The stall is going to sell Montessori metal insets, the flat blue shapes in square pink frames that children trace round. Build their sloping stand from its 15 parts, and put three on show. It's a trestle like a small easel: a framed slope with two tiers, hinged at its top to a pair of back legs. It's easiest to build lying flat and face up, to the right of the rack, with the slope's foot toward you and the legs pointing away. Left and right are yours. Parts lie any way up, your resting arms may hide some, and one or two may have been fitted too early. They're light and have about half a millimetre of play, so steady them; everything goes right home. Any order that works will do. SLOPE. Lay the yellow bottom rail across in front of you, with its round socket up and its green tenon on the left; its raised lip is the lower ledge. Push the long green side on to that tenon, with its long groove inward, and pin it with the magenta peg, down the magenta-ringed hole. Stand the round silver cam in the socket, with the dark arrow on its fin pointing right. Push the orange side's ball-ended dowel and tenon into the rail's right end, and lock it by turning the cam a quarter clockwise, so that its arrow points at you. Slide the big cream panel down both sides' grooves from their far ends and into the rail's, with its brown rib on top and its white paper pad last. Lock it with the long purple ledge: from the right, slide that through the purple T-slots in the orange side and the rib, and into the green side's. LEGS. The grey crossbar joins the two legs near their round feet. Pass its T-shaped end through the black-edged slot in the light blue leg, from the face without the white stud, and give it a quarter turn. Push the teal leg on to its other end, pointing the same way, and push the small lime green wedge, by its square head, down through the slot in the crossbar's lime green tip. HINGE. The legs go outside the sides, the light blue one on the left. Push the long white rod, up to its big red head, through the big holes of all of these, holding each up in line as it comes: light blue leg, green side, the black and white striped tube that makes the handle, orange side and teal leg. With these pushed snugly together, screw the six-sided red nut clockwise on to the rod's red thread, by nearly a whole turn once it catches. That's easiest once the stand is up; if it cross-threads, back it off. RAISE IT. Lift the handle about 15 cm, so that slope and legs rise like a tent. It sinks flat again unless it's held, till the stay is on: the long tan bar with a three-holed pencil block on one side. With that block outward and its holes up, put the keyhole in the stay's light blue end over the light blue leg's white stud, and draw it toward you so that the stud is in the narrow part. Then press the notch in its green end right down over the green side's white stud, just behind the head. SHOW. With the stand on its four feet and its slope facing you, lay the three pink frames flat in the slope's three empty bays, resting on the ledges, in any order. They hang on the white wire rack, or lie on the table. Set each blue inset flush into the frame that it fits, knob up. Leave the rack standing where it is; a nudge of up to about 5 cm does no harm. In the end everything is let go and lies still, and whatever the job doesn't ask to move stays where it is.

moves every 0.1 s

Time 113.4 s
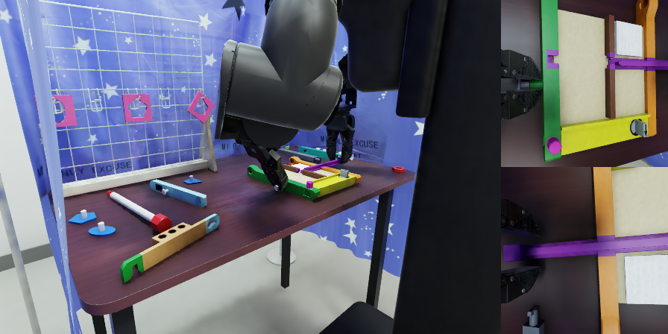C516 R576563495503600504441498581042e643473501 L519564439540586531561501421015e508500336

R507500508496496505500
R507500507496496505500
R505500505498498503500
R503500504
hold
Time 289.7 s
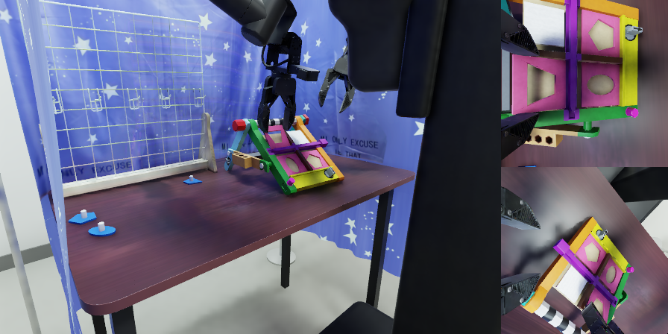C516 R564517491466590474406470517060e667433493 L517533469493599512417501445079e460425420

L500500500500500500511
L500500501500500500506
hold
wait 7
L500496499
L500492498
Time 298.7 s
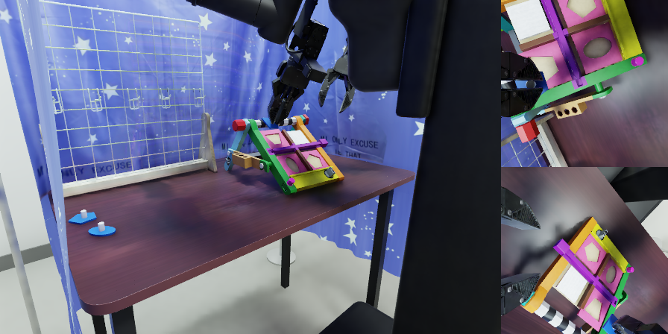C516 R564517491466590474406470517060e667433493 L517523461468590530407476471011e459437419

L516518512504494498490
L507519510502496499490
L503519506e509502511
L499514504e506497508
L497509504
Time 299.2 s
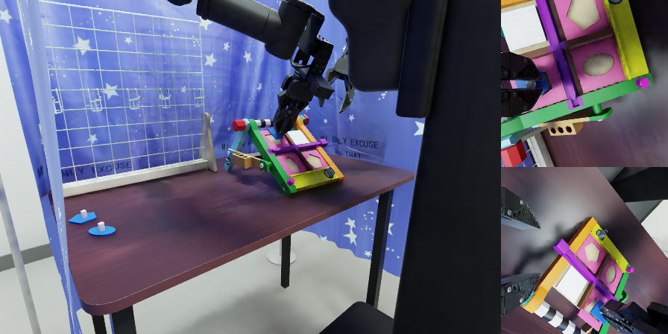C516 R564517491466590474406470517060e667433493 L520531464468590531408478467011e463441425

L498505503
L500502501
hold
hold
L499503502
L498505503
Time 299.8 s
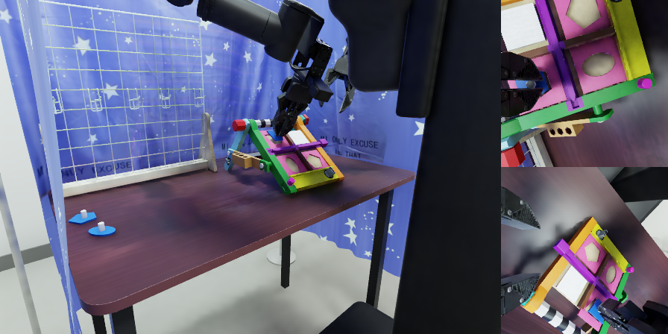C516 R564517491466590474406470517060e667433493 L519532465468590531408478467011e464442425

L497506503
L498505502
L499504501499499499490
L500503501498500499490
L499502501496500497490
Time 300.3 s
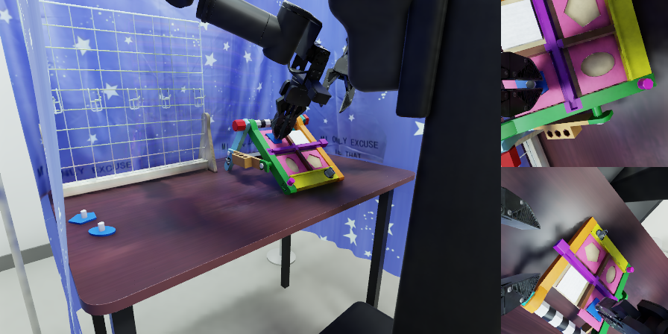C516 R564517491466590474406470517060e667433493 L519535466469591529408479467011e463442425

L499502501495500496490
L499501502494499495490
L499501502492500495490
L499501502495500497490
hold
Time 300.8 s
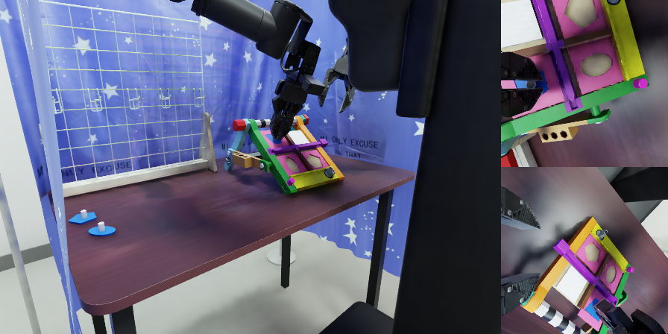C516 R564517491466590474406470517060e667433493 L518535467475595520407482469012e462439423

hold
hold
L500500500500500500514
L500500500500500500513
L500500500500500500510
hold
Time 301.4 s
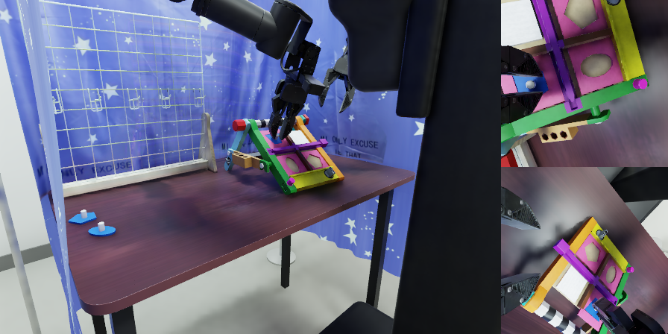C516 R564517491466590474406470517060e667433493 L518535467475595519407482469022e462439423

hold
hold
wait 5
L500497499500500500511
L501494498500500500511
L502487496500500500508
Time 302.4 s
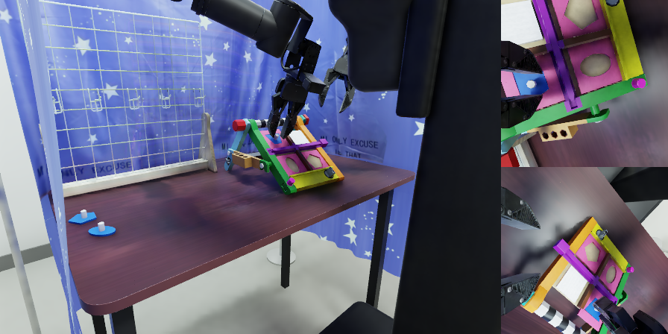C516 R564517491466590474406470517060e667433493 L519534466475595519407481469031e461438423

L502482495
L499478491499503501500
L495477488498505502500
L483479481496508503500
L474483475495511504500
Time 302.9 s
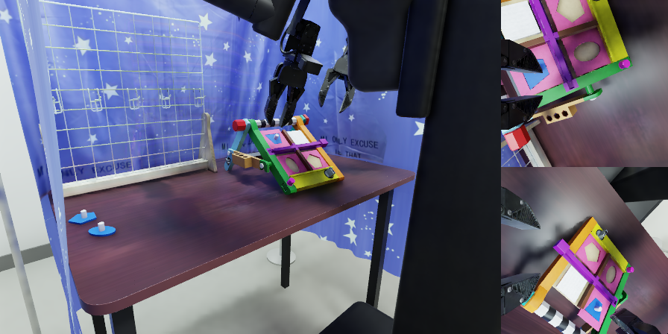C516 R564517491466590474406470517060e667433493 L515524458473595517405477479032e458431417

L456490467491516507500
L443497459487521509500e488463465
L424506452483525510500e489464461
L409513447481530511500
L398521443477531511500
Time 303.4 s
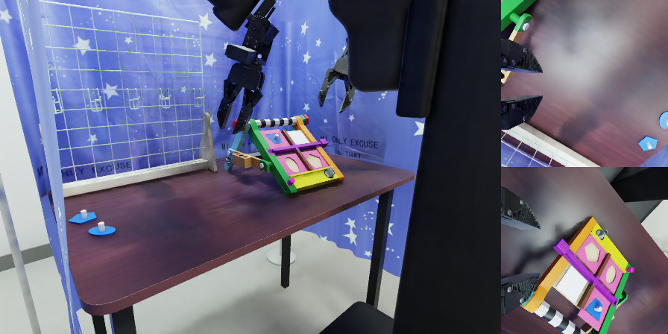C516 R564517491466590474406470517060e667433493 L479527435464593505413464534032e451418399

L400526442475532510500e490505470
L439517463484518506500e495505484
L440520463483517505500
L419530457477527505500
L412537448473528505500
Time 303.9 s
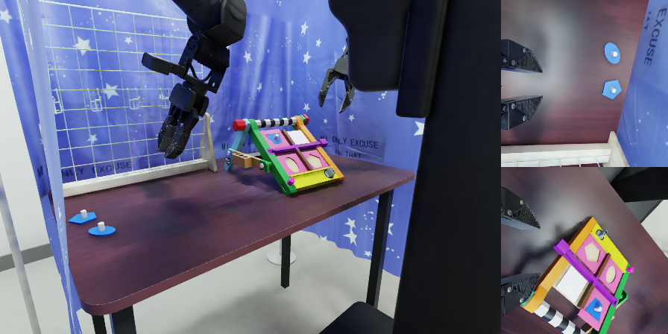C516 R564517491466590474406470517060e667433493 L445539418454589495437472573032e448422390

L407540445471530505500e508485522
L412540447471528505500e511490536
L419536449473525505500e510501539
L442527459481516504500e506511528
L468521474489507502500
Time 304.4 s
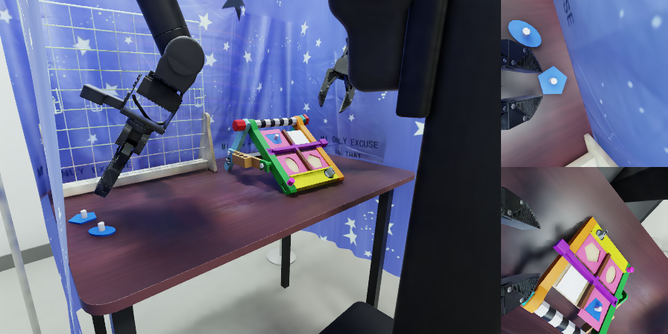C516 R564517491466590474406470517060e667433493 L414555401446582484468497595032e451423401

L484517490495503500500
L488514494
L493509496
L496506497
L499503498
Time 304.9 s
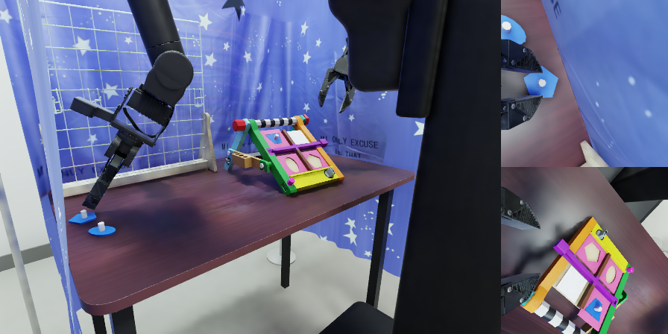C516 R564517491466590474406470517060e667433493 L410560399445582482469500595032e451427403

L500502499
hold
hold
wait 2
L498503499
L495506498
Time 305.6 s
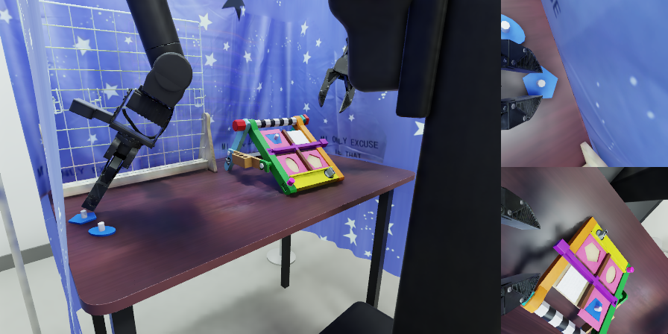C516 R564517491466590474406470517060e667433493 L409561399445582482469500595032e451428402

L493510496
L492512495
L495508496
L498503498
hold
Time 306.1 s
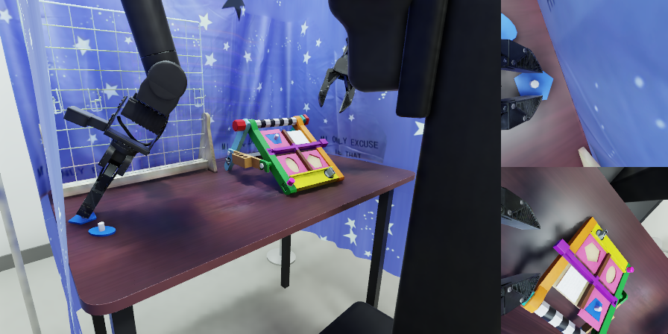C516 R564517491466590474406470517060e667433493 L407565398445582482469500595032e450432402

hold
hold
L500500500499501500468
L500500500499501500468
L500500500500500500478
L500500500500500500490
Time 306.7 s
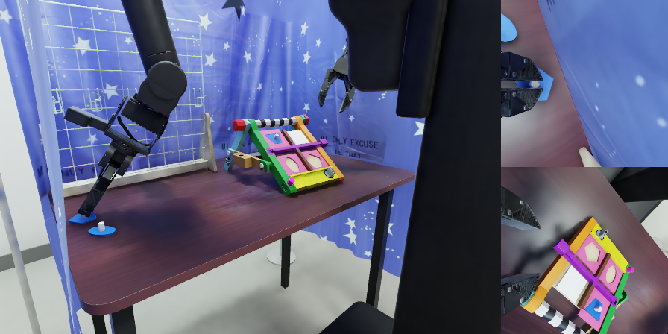C516 R564517491466590474406470517060e667433493 L407565398445582482470501595011e450431402

L500500500500500500490
L500500500500500500490
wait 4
L501497500
L502494501
L505488503502499500490
L507482504502498500490
L516477507505494499490
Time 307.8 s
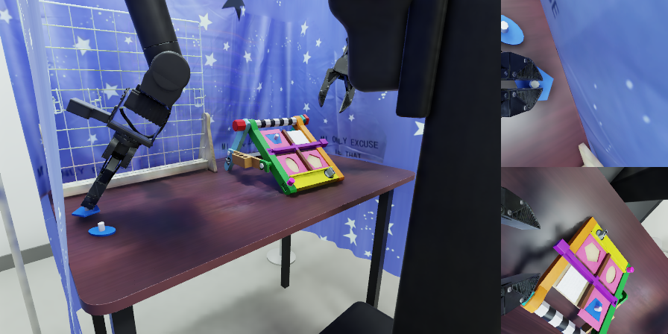C516 R564517491466590474406470517060e667433493 L410559398446582482467499594011e450427400

L525474510508492499490
L541471518513487498490
L553469523516483496490e499477475
L571469534521477494490e497488471
L575470538522475494490
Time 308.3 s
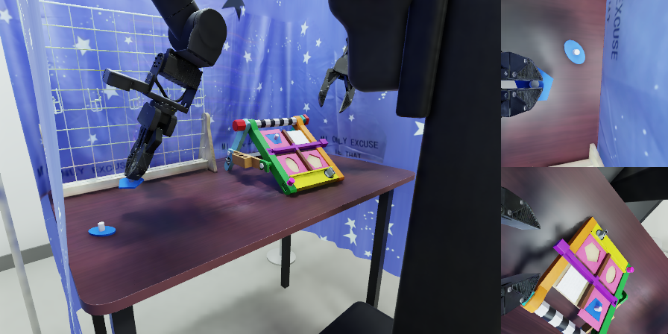C516 R564517491466590474406470517060e667433493 L436545407456589488437479575011e449417390

L552481529515485495490
L550486528514484495490
L549488521512482495490
L569483532517476492490e502495506
L551487524513482494490e502493506
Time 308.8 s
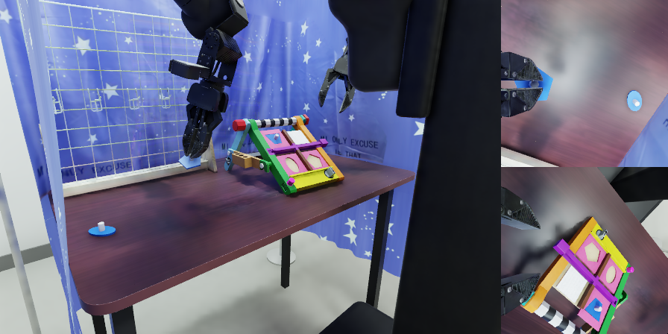C516 R564517491466590474406470517060e667433493 L465537420468595499413471540011e448419386

L565485530514476492490
L594483540519464488490
L567489528513478491490
L569493525510478489490
L591492538514466485490
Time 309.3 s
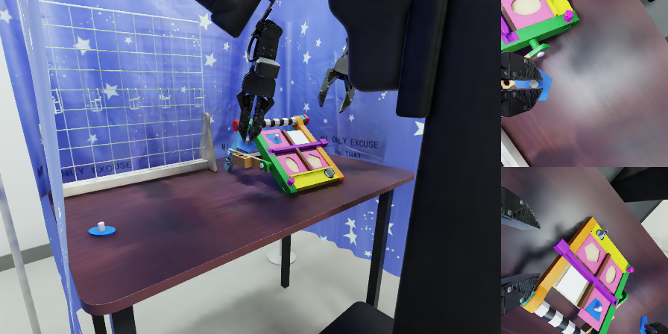C516 R564517491466590474406470517060e667433493 L501531437482598511403484485011e450426395

L602495539514466482490
L600498536512467481490e527556568
L588504531508471482490e535555565
L577508527506475484490e541555556
L555513519504484488490
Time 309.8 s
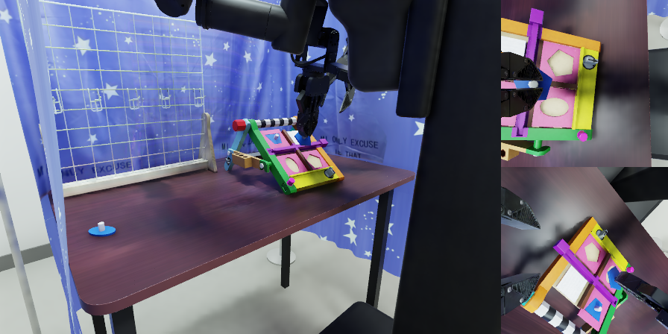C516 R564517491466590474406470517060e667433493 L540532455499597524423514438011e462449421

L538516513502489492490
L523518510502493495490
L515520506501496497490
L507521504500497498490
L505520504e504519494
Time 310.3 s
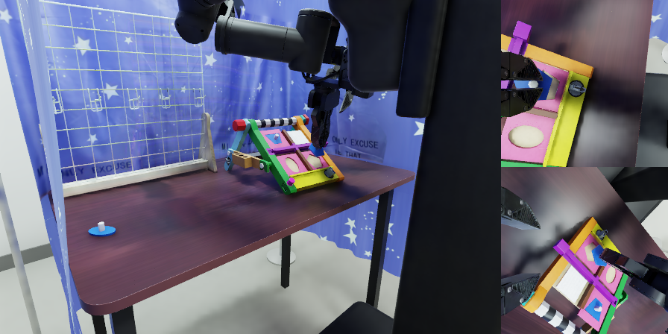C516 R564517491466590474406470517060e667433493 L549541459503596526431521431011e470461426

L501518503e501517492
L499516501
L500510502
L500507501
L500503501
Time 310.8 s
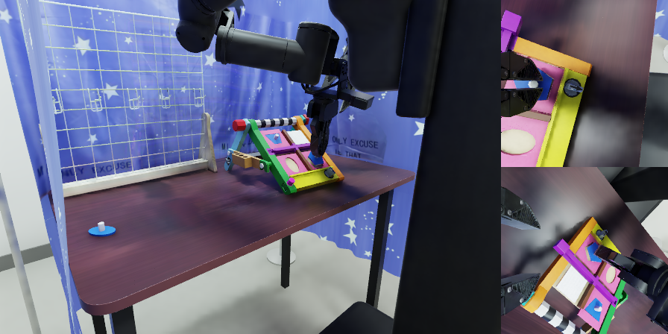C516 R564517491466590474406470517060e667433493 L549547460503597526431521431011e470466424

Le499506496
Le499506496
hold
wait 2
L500501501
L500503502
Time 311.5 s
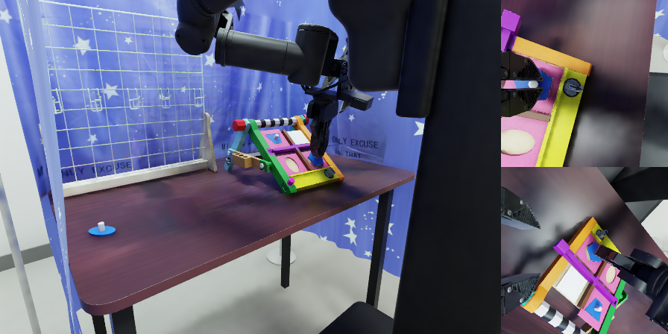C516 R564517491466590474406470517060e667433493 L549548460503596526431521431011e470467423

L499504502
L499504502
L499504500499500499490e498509491
L500503499498500499490e497510489
L500503500496499497490
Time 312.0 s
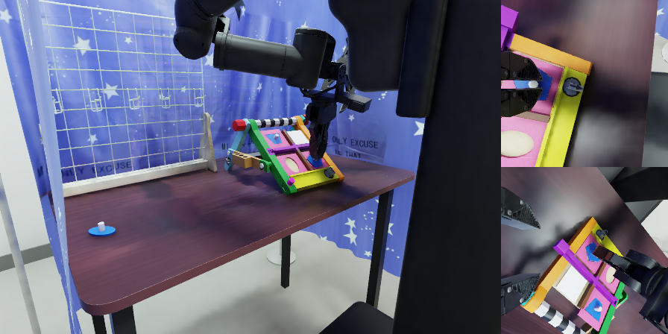C516 R564517491466590474406470517060e667433493 L548549461505597524431521430011e469469420

L500502501494499496490
L499501502493500495490
L499501502493500495490
L499501502496500497490
hold
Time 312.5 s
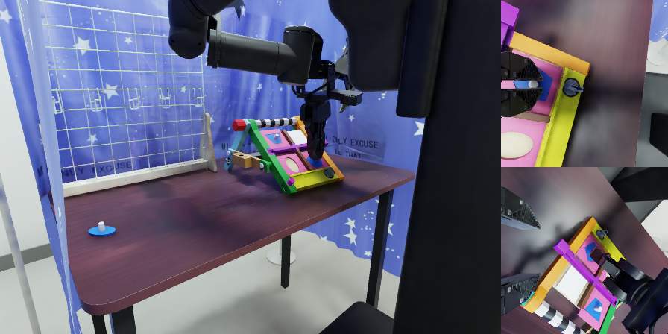C516 R564517491466590474406470517060e667433493 L548550462511598515432518429011e466469417

hold
hold
hold
L500500500500500500514
L500500500500500500513
L500500500500500500511
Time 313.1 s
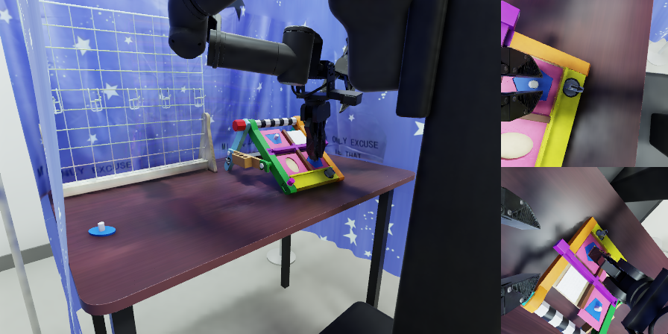C516 R564517491466590474406470517060e667433493 L548550462511598515432518429020e466469417

hold
hold
hold
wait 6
L500498499500500500510
L499495499500500500510
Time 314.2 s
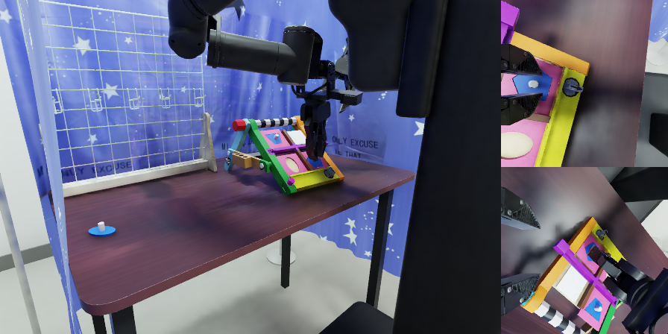C516 R564517491466590474406470517060e667433493 L548550461511598515432518429028e466468417

L498489498500500500508
L497484498
L494480496500501501500
L491478494500503502500
L485477490500506503500
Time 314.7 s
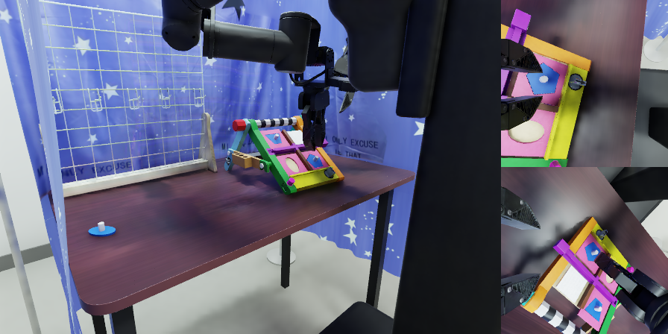C516 R564517491466590474406470517060e667433493 L545541458510599514430516431033e462463415

L480478487501508504500
L468481481500513506500
L459484475499518508500
L443489467498525512500e474443469
L434493461498531514500e478437464
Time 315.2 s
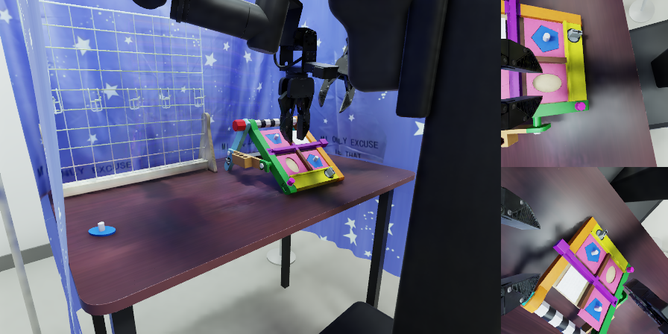C516 R564517491466590474406470517060e667433493 L525533445500599510409504460033e451445403

L418498454495537517500
L410503449492542519500
L401509443488546520500
L397512439484548521500e499468472
L399516438480548520500e501480483
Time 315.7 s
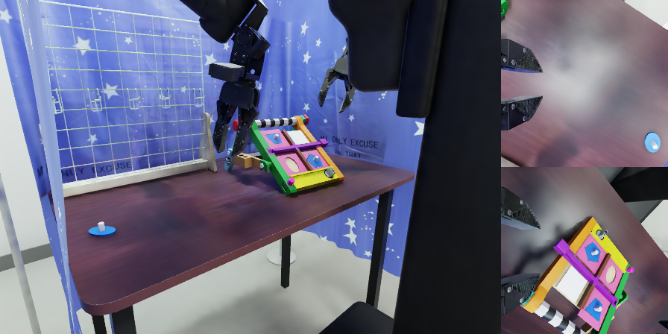C516 R564517491466590474406470517060e667433493 L479538417472596503414474543033e447425386

L410517442479543517500
L448511463487524510500
L456513464485522508500
L441519458480532510500
L442522452478531511500e506492535
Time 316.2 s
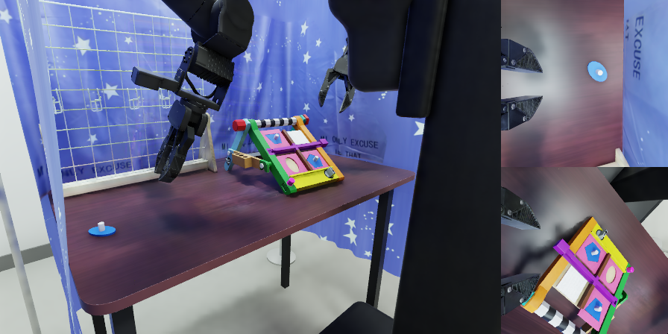C516 R564517491466590474406470517060e667433493 L448547399453588498456478587033e447426384

L446523452478528510500e509498552
L457520461482519507500
L470519472487513505500
L479517482491509504500
L485516486493506502500
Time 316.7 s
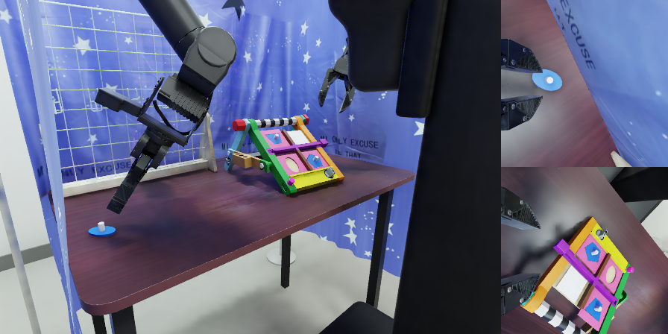C516 R564517491466590474406470517060e667433493 L430557385442581493485498599033e450430400

L489512493496504501500
L491509495498502501500
L494507497
L496505498
L498502499
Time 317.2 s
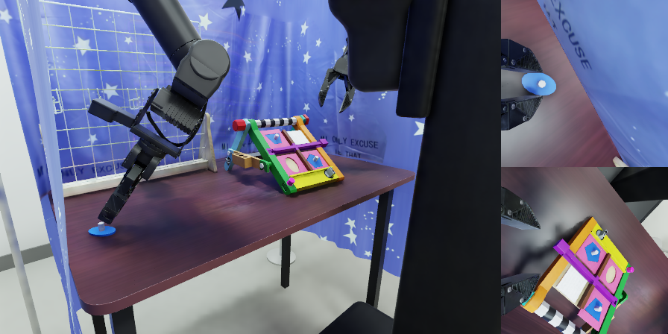C516 R564517491466590474406470517060e667433493 L427560383441581493488500599033e450434402

hold
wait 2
L498503500
L495506499
L493509499
L491511498
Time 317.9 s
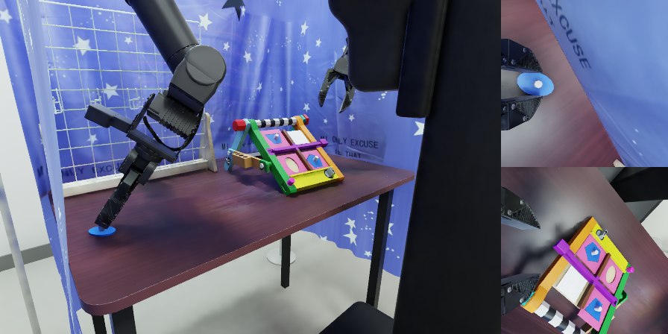C516 R564517491466590474406470517060e667433493 L425563383441581493488500599033e450436402

L494507499
L498502499
hold
hold
L500500500500501500468
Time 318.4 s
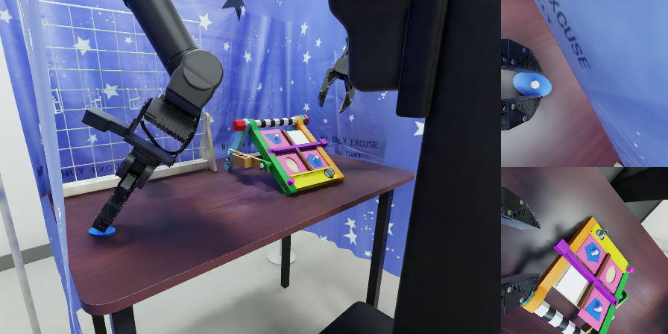C516 R564517491466590474406470517060e667433493 L424565383441581493488500599028e450437402

L500500500500501500468
L500500500500500500477
L500500500500500500490
L500500500500500500490
L500500500500500500490
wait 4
L501497500
L501495501
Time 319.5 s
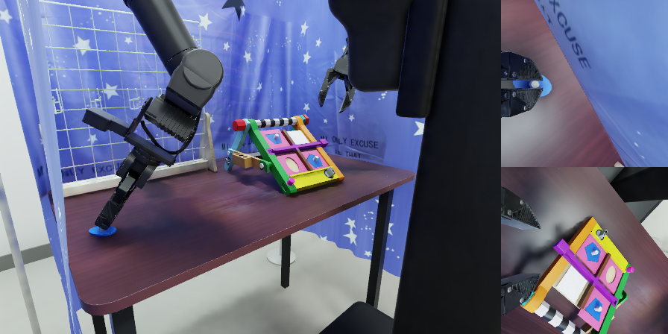C516 R564517491466590474406470517060e667433493 L424564383442581493488500599011e450436402

L503489503501499500490
L505484504502498499490
L512479509506494498490
L518476512508491498490
L529474522513486496490
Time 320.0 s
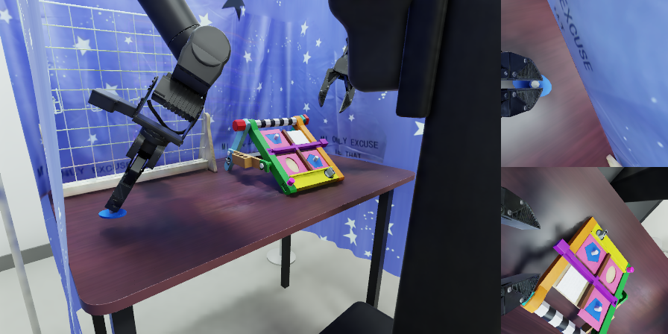C516 R564517491466590474406470517060e667433493 L431555386445583493477493597011e449427397

L537473528517481494490
L550472538522474492490e497477460
L559471545525469490490e497488460
L569473555527464487490
L575474557528460486490
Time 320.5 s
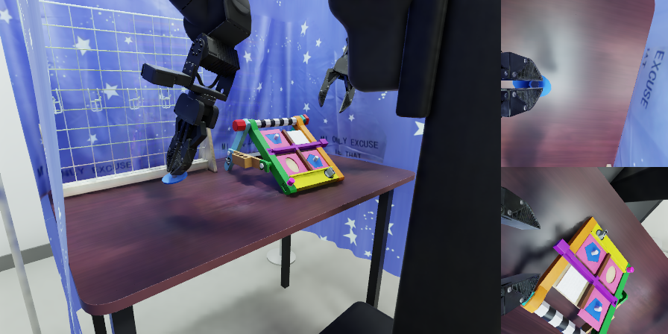C516 R564517491466590474406470517060e667433493 L461541404462593501427470561011e447421380

L581477559526455484490
L585480557524454481490
L581484552520456481490
L580488545516457480490
L573494539512462482490
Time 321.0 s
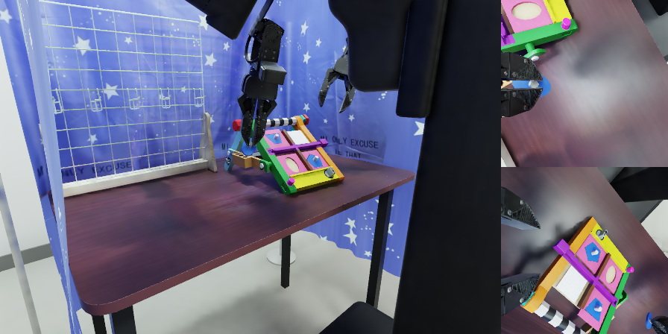C516 R564517491466590474406470517060e667433493 L502532432486598517403491476011e446430382

L570498532509466482490
L560503525506473484490
L551506520503478485490e511541537
L538510516502484489490e512535530
L528513512502488492490
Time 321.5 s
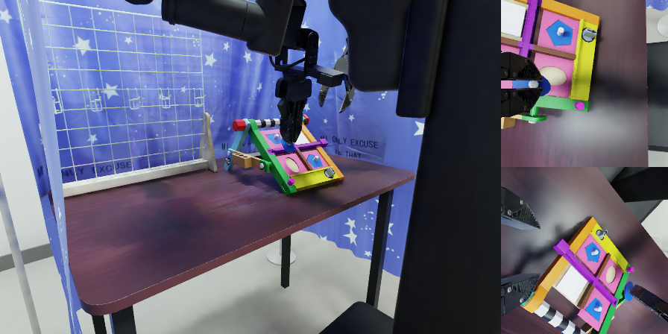C516 R564517491466590474406470517060e667433493 L526534445501597524424516437011e450449399

L518516508501491495490
L511518506500494497490
L505519504500497498490
L502518503
L500516502
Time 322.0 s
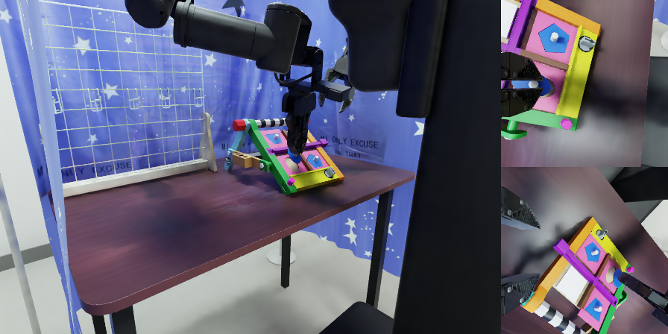C516 R564517491466590474406470517060e667433493 L531543447504597525430520432011e453458402

L500514502
L499511501
L499507500
L499503500
hold
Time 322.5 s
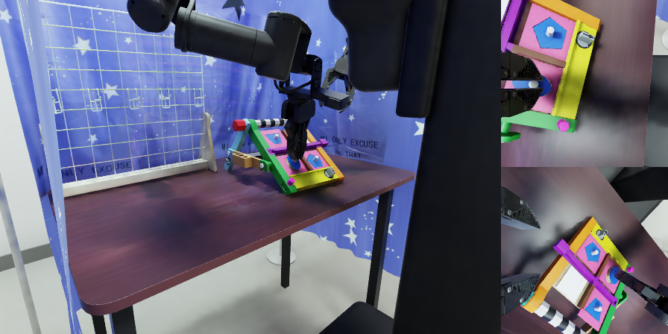C516 R564517491466590474406470517060e667433493 L530547448504597525430520432011e454460403

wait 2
L499503501500499500490
L499504502
L499505502
L499504503
L500504501499500499490
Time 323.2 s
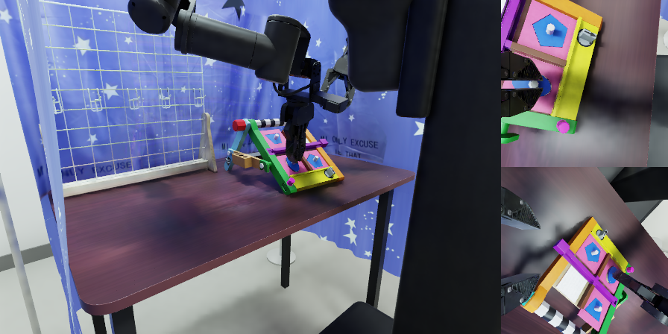C516 R564517491466590474406470517060e667433493 L530549448504597524430520431011e454460403

L500503500498500498490
L499502501496500497490
L499501501495500497490
L498501502493500496490
L498502502492500495490
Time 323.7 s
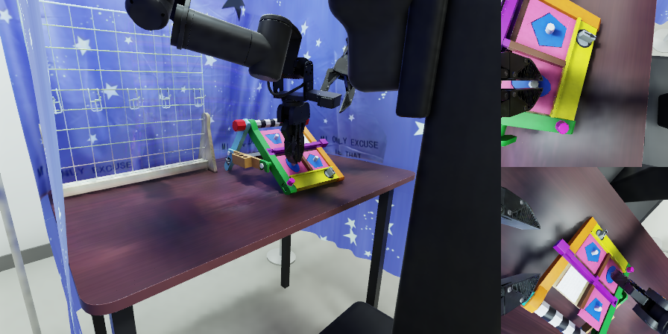C516 R564517491466590474406470517060e667433493 L530550449510598516431518430011e453458402

L498501502496500497490
hold
hold
hold
L499501500500499500514
L499501500500499500513
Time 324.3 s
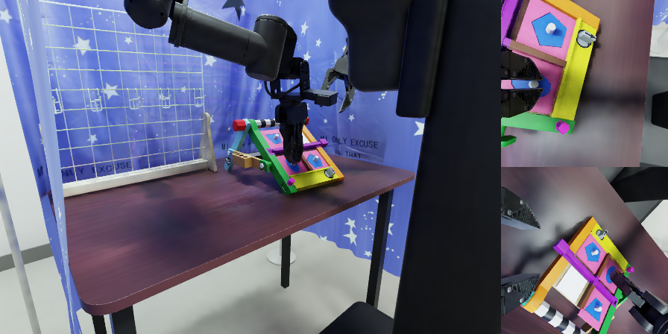C516 R564517491466590474406470517060e667433493 L529550450512598514432518429016e453458401

L500500500500500500511
hold
hold
hold
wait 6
R496496505501502498500 L499492499
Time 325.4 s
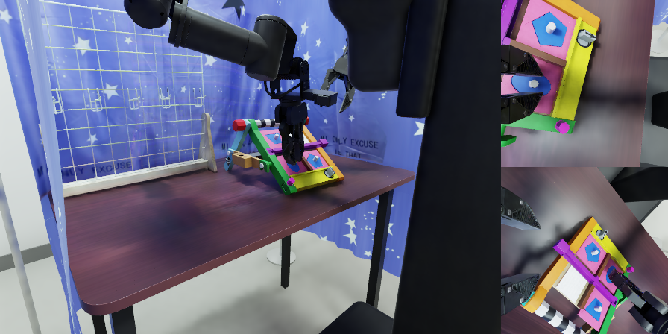C516 R564517492467591474406471518060e666434494 L529549449512598513432518429023e452457400

R493492509501504496500 L498484498
R484483516502506493500 L492475493
R479477522503509490500 L487470489
R472471526505511491500 L482470487
R470469528506512490500 L479471486
